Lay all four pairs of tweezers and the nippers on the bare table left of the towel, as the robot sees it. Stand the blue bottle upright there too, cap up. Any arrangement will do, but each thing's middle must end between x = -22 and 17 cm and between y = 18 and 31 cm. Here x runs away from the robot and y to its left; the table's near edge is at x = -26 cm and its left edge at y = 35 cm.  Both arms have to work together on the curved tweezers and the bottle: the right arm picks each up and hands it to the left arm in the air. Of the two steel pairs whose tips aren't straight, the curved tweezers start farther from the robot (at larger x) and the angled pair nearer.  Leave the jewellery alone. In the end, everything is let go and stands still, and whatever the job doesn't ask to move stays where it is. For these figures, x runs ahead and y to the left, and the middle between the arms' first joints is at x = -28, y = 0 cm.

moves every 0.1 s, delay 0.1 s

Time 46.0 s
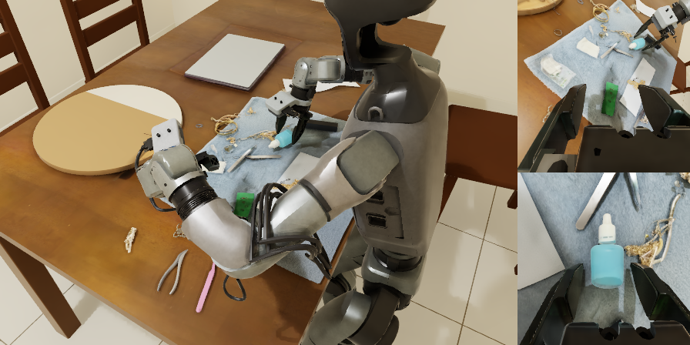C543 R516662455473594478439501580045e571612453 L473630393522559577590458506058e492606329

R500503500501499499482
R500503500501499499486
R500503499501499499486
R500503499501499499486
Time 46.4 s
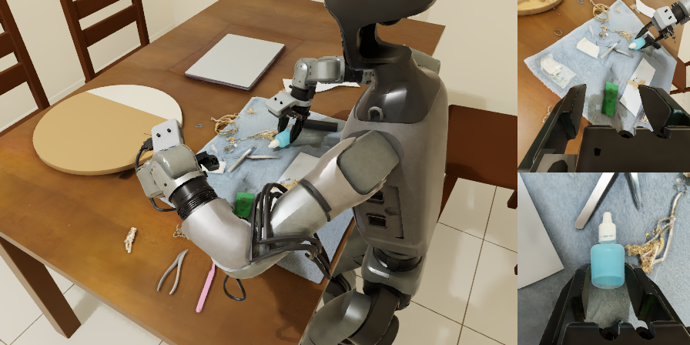C543 R516663455473594478439501579035e571612453 L473630393522559577590458506058e492606329

R501502500
R501502499
R501502499
R501502500
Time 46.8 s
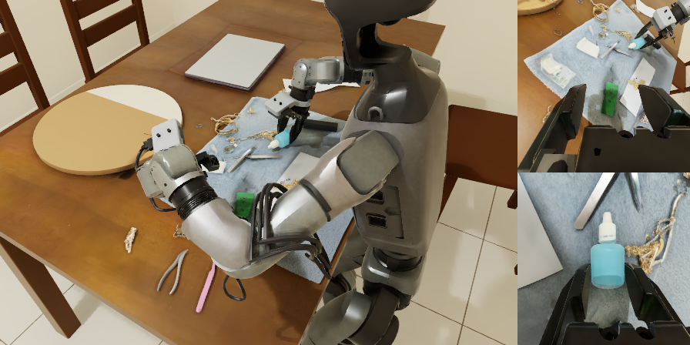C543 R515663455473594478438501579035e570612453 L473630393522559577590458506058e492606329

R501501500
R501501500
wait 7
R501494499
R501486499
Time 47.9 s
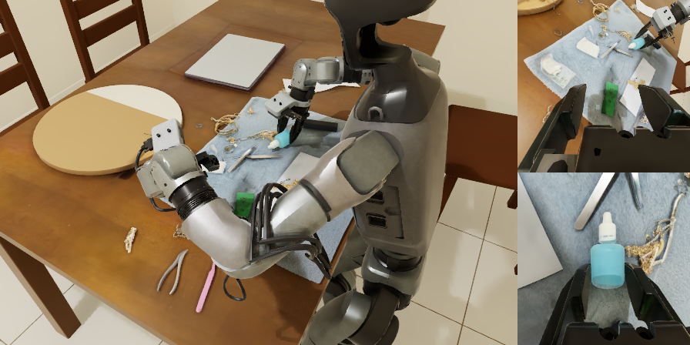C543 R515663455473594478438501579035e570612453 L473630393522559577590458506058e492606329

R495477493497501505490
R487470486495502510490
R476469474490504519490
R469472466488506524490
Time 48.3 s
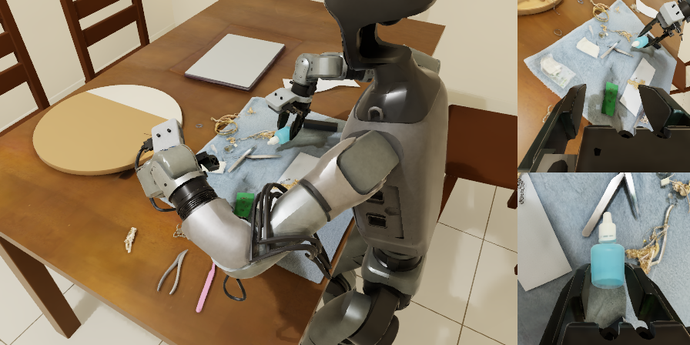C543 R514658452469592476440501580035e572612453 L473630393522559577590458506058e492606329

R463475458485507530490
R459475457485509533490
R459475456484509534490
R458473456485509535490
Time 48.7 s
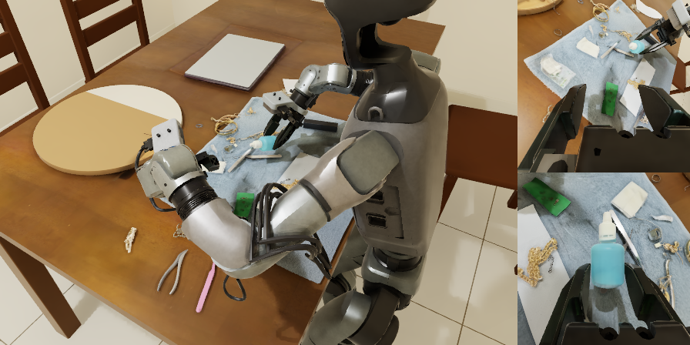C543 R502653436439571465450500586035e574623444 L473630393522559577590458506058e492606329

R460473456485508535490
R461474455485508535490
R463478455488506530490
R465482455490505526490
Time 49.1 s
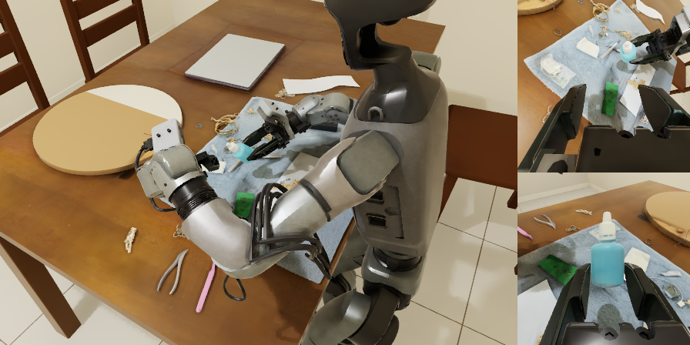C543 R488646420413534463461501592035e573633429 L473630393522559577590458506058e492606329

R470485458494503519490
R475489461496501513490
R483491471499499507490
R488491477500498505490
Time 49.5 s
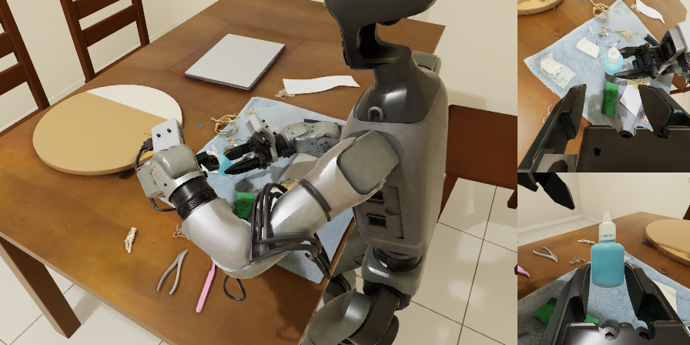C543 R478644408407515467467502594035e569636419 L473630393522559577590458506058e492606329

R494491486500498504490
R497490489499497504490
R498489492499498504490
R498488492499498504490
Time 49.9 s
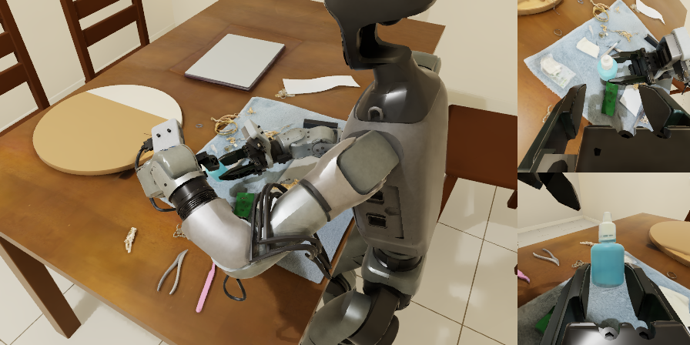C543 R476645406407515468467501595035e567637417 L473630393522559577590458506058e492606329

R498488492499498504490
R499489492499497504490
R499490494500498503490
R499492496
